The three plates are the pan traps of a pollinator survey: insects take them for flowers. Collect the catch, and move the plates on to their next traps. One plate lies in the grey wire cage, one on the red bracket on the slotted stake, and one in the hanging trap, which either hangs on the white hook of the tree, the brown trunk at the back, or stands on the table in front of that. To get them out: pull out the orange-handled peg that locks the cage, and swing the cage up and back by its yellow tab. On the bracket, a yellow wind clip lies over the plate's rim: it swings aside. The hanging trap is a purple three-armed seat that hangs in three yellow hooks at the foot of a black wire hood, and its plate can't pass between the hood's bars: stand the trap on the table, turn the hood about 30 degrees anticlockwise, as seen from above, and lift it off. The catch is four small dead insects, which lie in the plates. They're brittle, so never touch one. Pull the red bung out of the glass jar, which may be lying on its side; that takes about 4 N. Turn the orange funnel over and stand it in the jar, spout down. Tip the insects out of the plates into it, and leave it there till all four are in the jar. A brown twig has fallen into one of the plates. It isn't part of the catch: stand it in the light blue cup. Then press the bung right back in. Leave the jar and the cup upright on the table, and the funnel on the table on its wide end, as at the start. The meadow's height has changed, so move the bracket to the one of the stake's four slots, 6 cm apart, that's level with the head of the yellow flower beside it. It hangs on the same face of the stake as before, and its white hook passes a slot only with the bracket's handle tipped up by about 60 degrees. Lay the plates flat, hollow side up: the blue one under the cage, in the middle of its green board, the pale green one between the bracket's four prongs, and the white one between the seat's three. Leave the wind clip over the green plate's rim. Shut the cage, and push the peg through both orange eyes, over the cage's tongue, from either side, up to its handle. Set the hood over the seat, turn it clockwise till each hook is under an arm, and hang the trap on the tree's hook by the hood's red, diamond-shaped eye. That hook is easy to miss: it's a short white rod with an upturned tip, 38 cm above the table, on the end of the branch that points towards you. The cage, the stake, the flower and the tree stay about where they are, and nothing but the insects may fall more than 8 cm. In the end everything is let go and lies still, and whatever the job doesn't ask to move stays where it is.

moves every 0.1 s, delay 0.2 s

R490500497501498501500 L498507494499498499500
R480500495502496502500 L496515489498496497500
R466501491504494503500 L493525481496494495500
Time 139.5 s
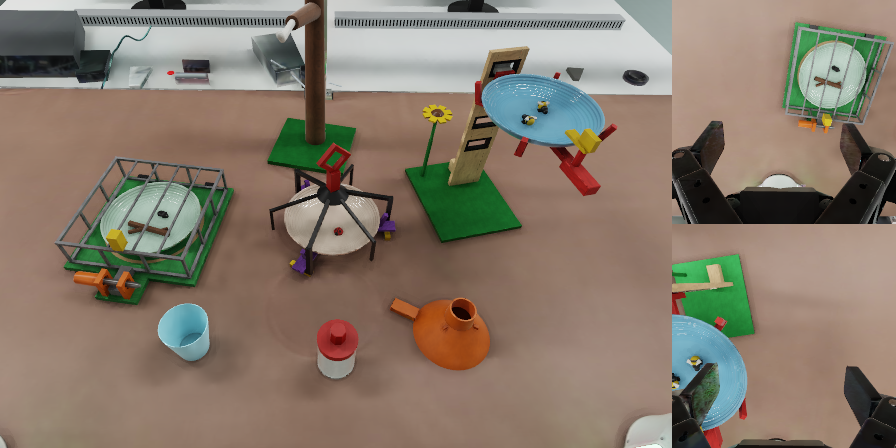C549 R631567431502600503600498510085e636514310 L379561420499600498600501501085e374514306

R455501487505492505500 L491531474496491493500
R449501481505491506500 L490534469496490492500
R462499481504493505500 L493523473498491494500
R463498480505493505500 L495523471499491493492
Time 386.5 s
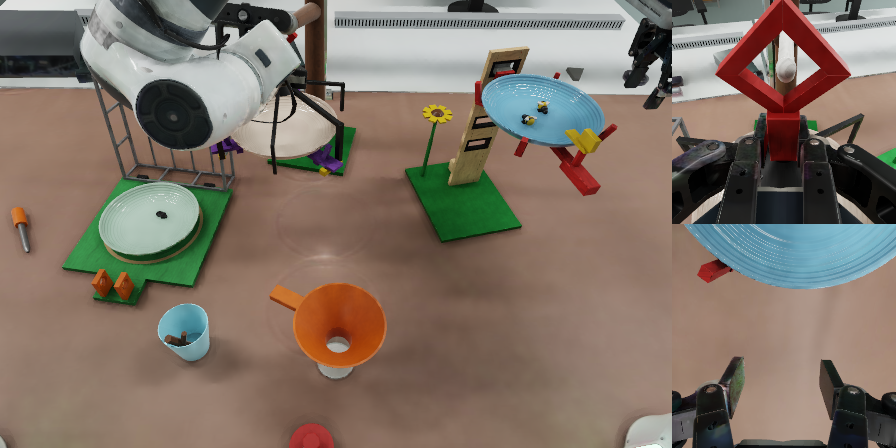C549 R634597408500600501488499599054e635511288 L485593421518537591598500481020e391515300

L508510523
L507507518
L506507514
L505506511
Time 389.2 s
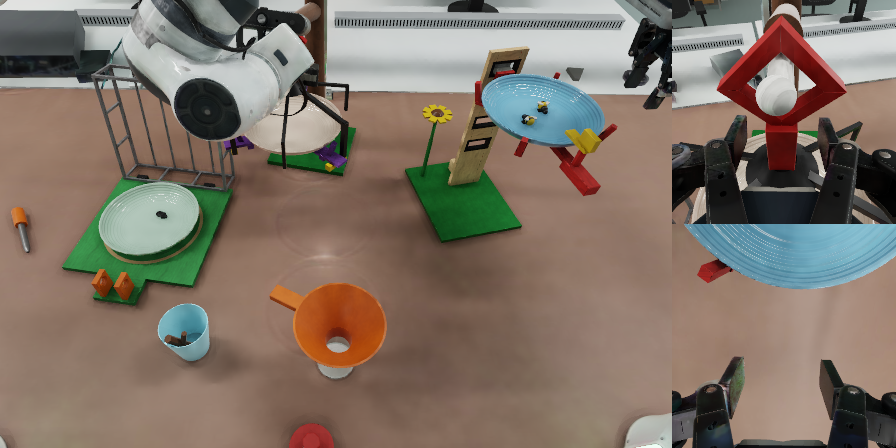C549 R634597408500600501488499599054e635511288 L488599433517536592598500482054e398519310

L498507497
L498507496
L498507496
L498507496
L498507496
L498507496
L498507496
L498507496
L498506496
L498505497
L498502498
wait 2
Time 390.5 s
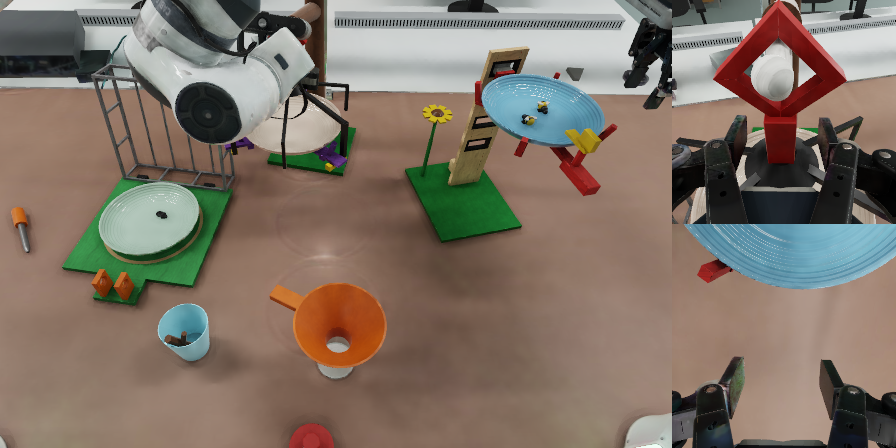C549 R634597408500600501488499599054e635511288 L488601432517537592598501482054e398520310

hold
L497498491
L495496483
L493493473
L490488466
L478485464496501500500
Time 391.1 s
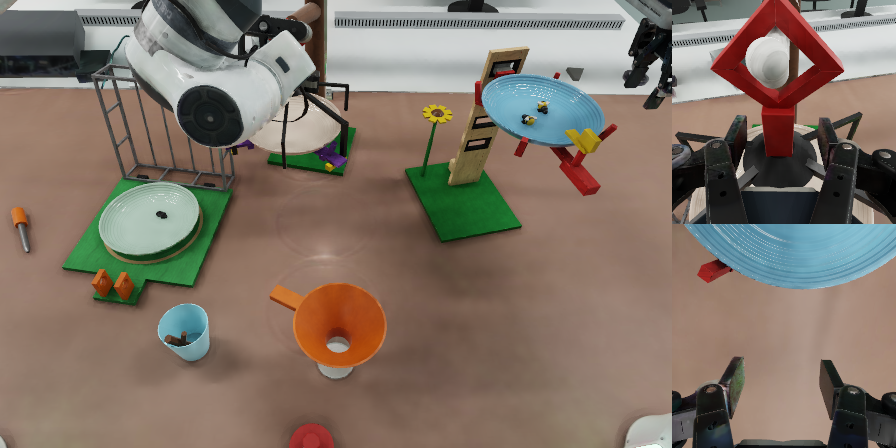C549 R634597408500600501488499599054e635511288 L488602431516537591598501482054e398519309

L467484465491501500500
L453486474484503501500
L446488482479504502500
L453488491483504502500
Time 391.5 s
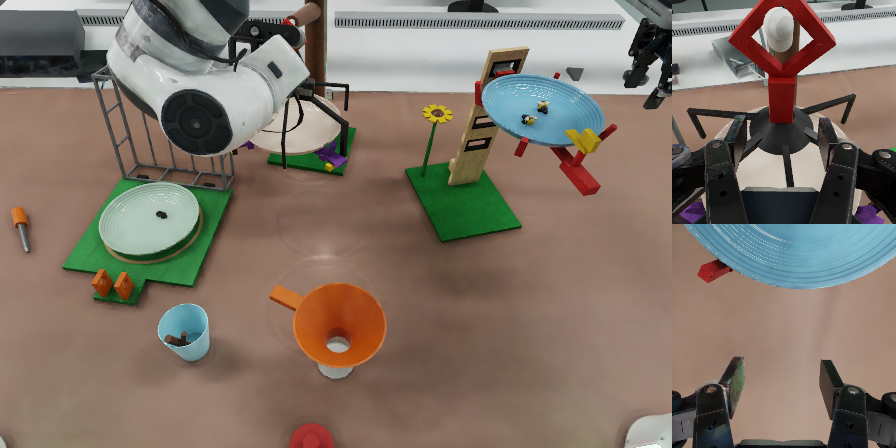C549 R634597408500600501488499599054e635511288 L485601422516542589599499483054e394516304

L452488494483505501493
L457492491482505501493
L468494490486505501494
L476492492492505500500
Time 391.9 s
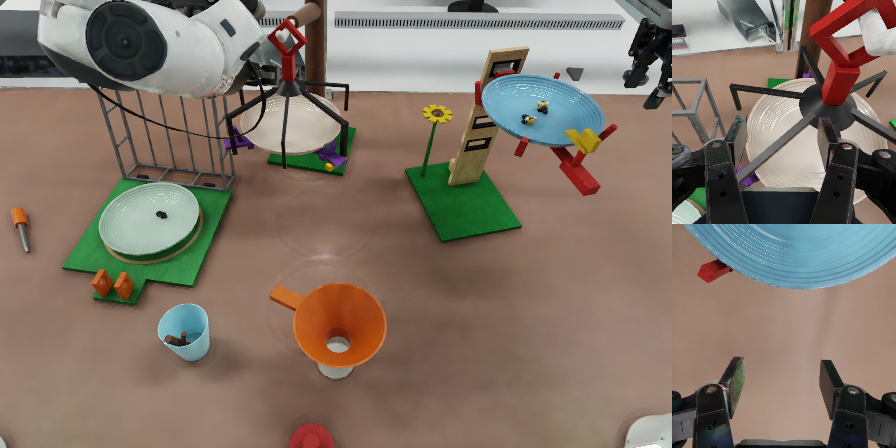C549 R634597408500600501488499599054e635511288 L471599420516560578598496482051e385513298

L476491492491505500500
L480491491491505500500
L471488493488505500500
L475487494491504499500
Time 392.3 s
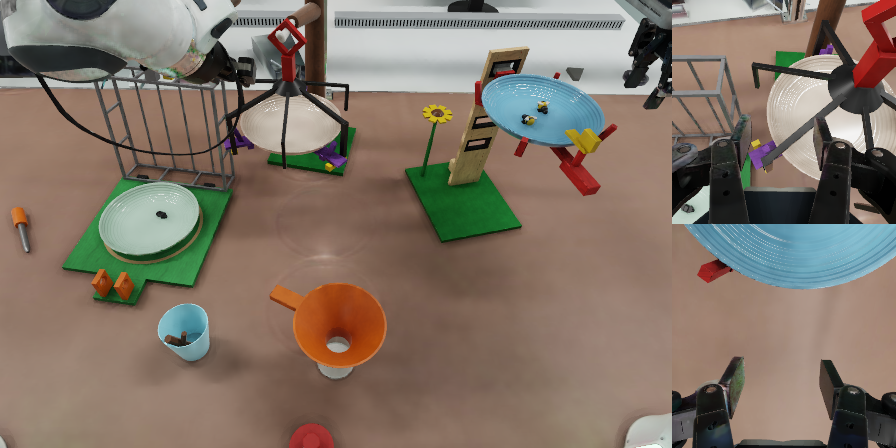C549 R634597408500600501488499599054e635511288 L464600418517571569598495481048e381512295

L479487494494504499500
L472487492490504500495
L464488490484505501495
L467487492487505501495
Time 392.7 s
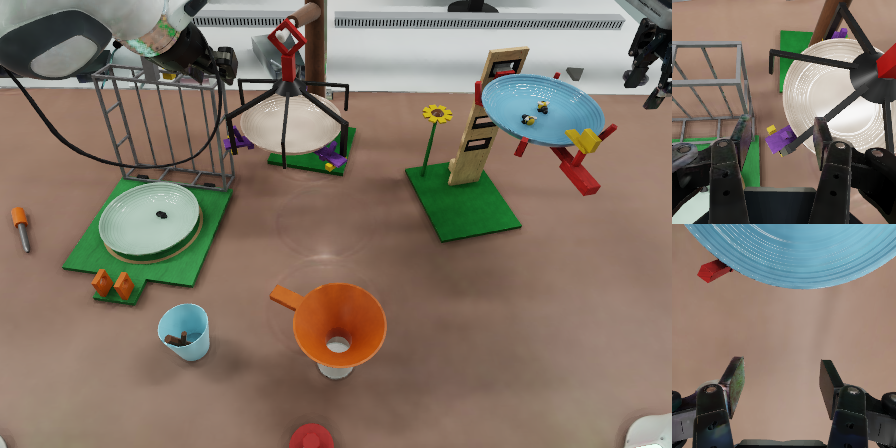C549 R634597408500600501488499599054e635511288 L457599418519578559598492480048e377511293

L463484494486505500500
L461483496483504500500
L469484498486504500500
L467483501487505498494
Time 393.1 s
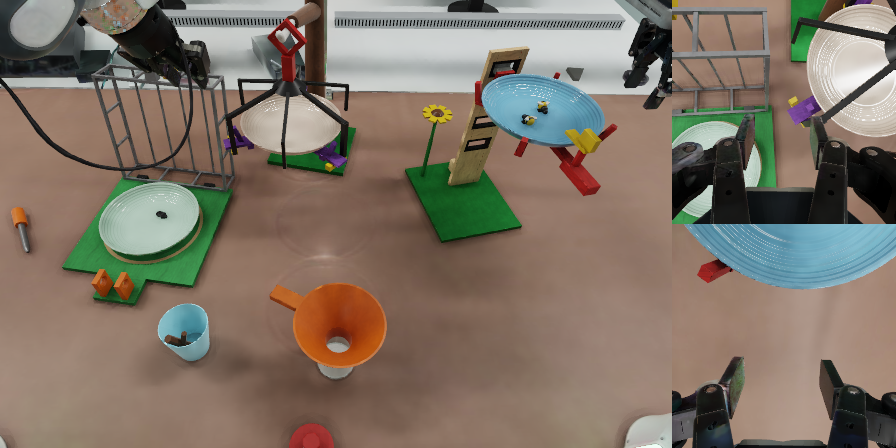C549 R634597408500600501488499599054e635511288 L446600415519588544597489480043e373511291

L465485501486505496494
L464487501486505496495
L460488502488505493500
L458489503490505490500
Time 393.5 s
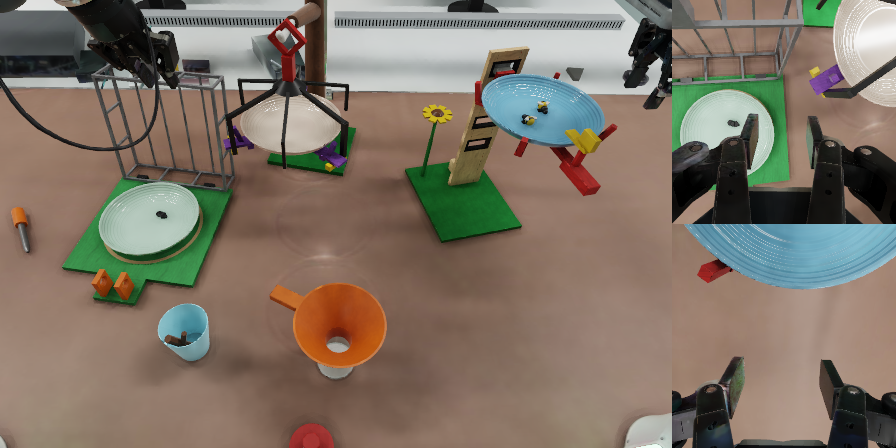C549 R634597408500600501488499599054e635511288 L436599413520594529597485480037e370511290

L456492503491505488500
L465492504494504490500
L464495504496503490493
L464499504496503488493
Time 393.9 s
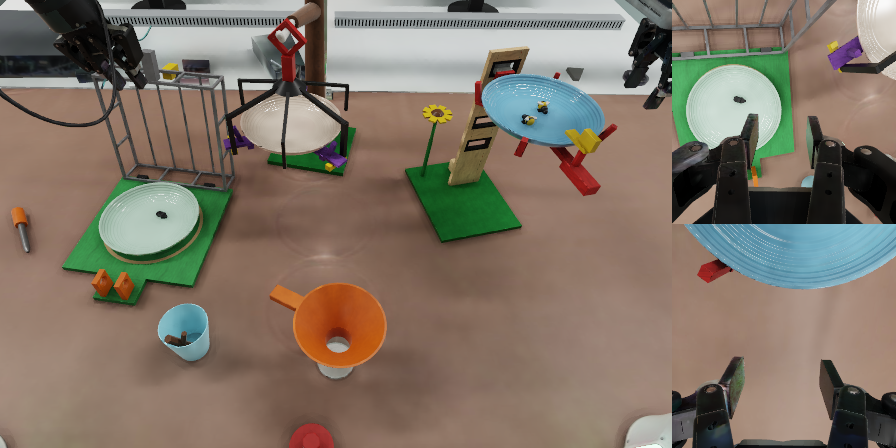C549 R634597408500600501488499599054e635511288 L422600411530595512594473479037e367511291

L459504503495504487493
L463503505497503489500
L463511507497502490500
L465517508497502491500
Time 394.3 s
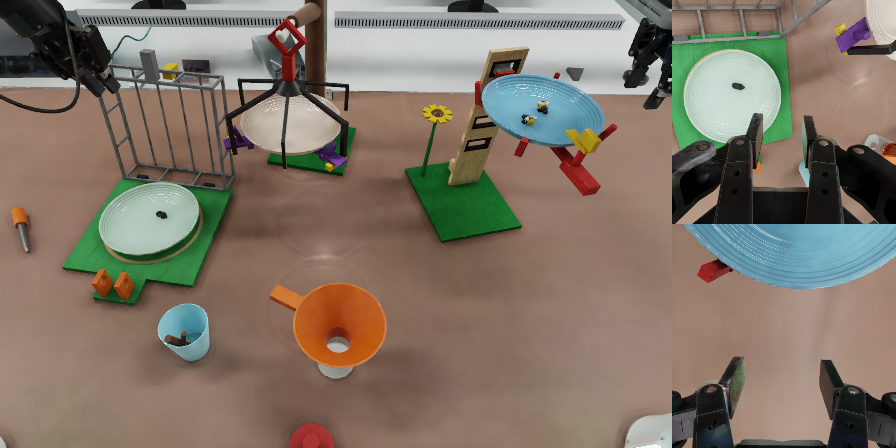C549 R634597408500600501488499599054e635511288 L412601409541591504589460479030e365512292

L462524509496503491500
L467521510497502493500
L468526512498502494495
L471529514498502495495
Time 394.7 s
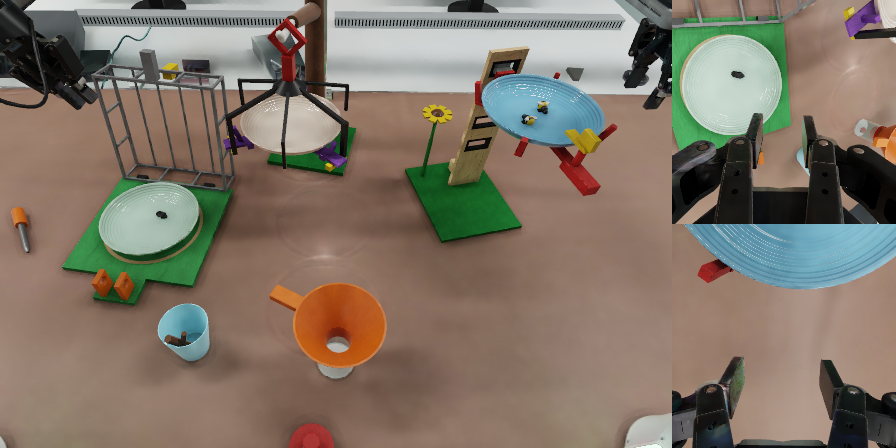C549 R634597408500600501488499599054e635511288 L403607407552585497584449480030e365512295

L470534513498502495495
L473529514499501497500
L473532515499501498500
L474534514500501497500
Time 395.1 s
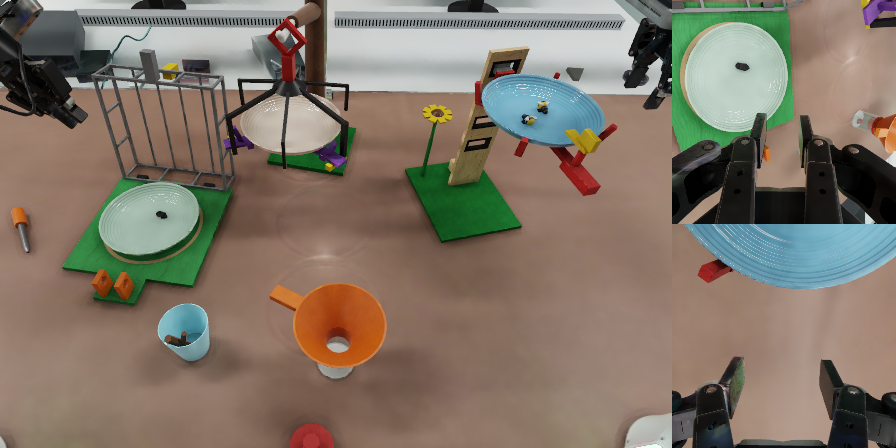C549 R634597408500600501488499599054e635511288 L397616407559581492579441482025e370513303

L473538513500502497500
L474532513500501498500
L475534513500501499500
L477536513500502498500
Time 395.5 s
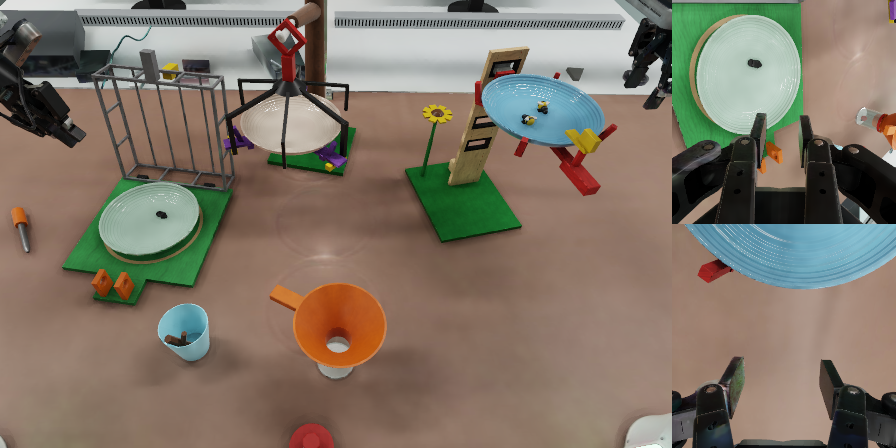C549 R634597408500600501488499599054e635511288 L392626407563577490575437483025e376516312

L477541512500502497500
L479535512
L479538512500501499500
L480539512500502498500
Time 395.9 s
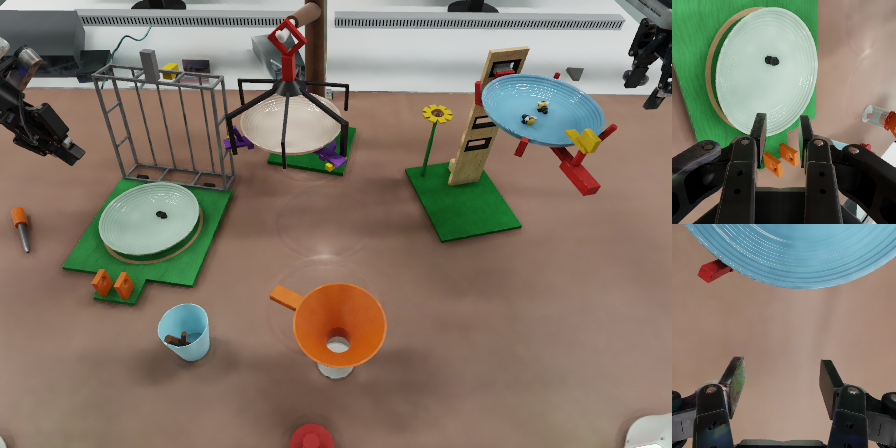C549 R634597408500600501488499599054e635511288 L388637406566574487573433484025e380521322

L480542511500502497500
L481534511
L486534509501501499495
L493530509501501500495
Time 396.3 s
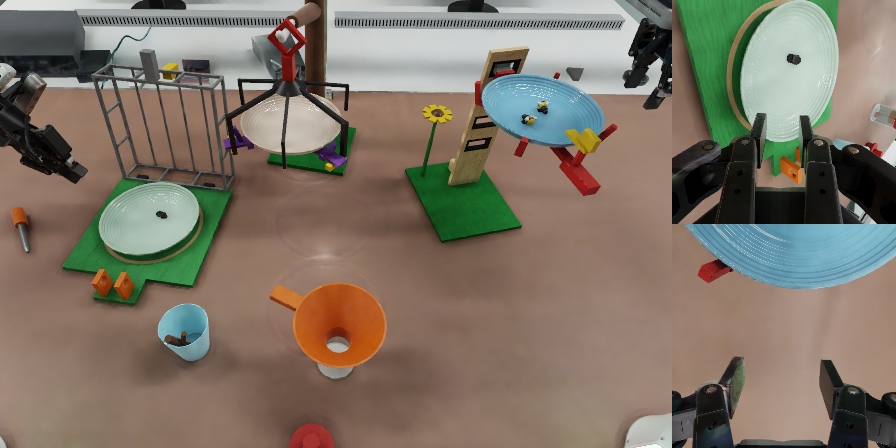C549 R634597408500600501488499599054e635511288 L384649406568572485570430486025e382528332

L497526508
L497523508502501500500
L495519509503501500500
L494516509503501500500
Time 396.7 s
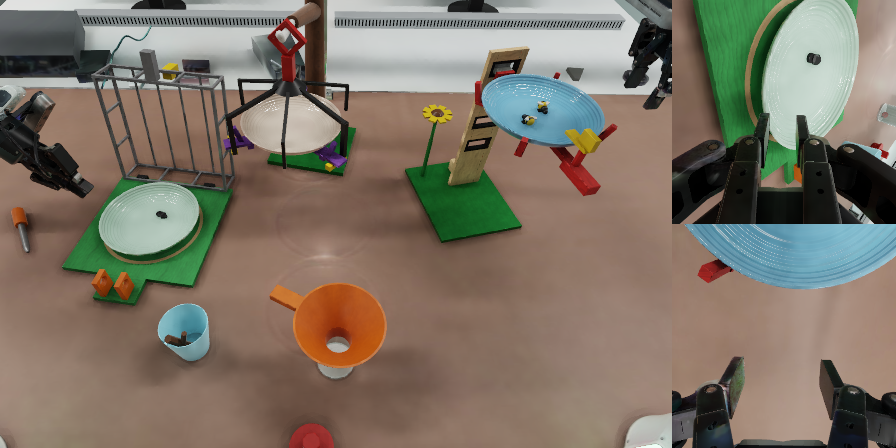C549 R634597408500600501488499599054e635511288 L385658406569570483569429487020e383533338

L494513509504501501500
L495511509504500501500
L496509509504500502500
L496510509504500502500
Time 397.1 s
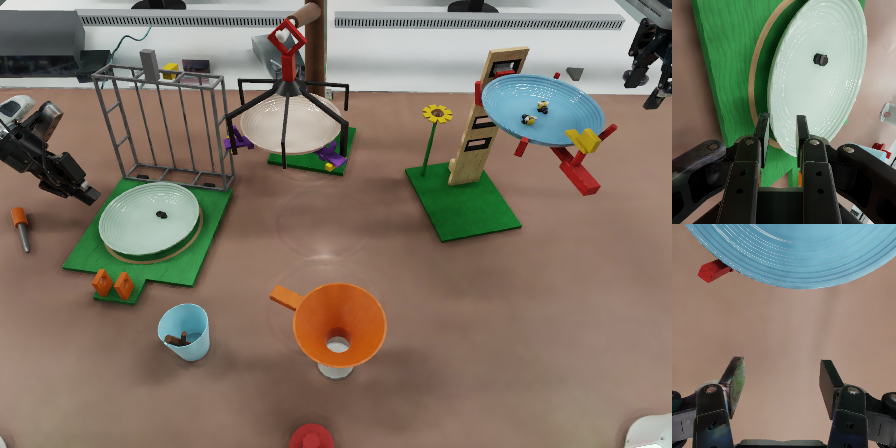C549 R634597408500600501488499599054e635511288 L387662405570569482568428487020e384536340

L496511509504500502500
L495510508504500502500
L493509508504500503500
L491507509504500503500
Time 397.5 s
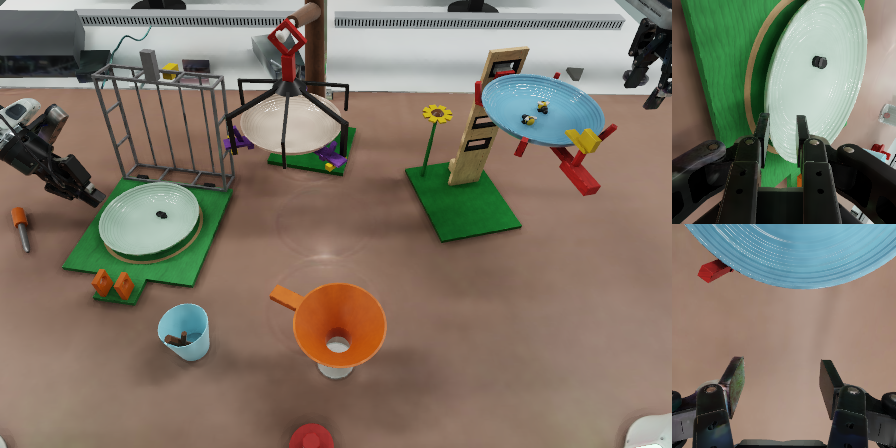C549 R634597408500600501488499599054e635511288 L389664405571568481567427487020e384537341

L490506509505499503500
L489505509505499503500
L489505509504500502500
L490504508504500502500
